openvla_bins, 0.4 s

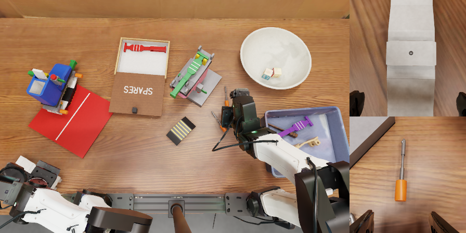R 205 -26 817, -2 -38 92, 100 0 2, 52. L -433 203 710, -46 5 89, 44 -86 27, 80. Camera 816, 1 -30 -95

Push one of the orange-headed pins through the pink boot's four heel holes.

128 124 142 126 130 129 136 128 128 128 128 128 128 209
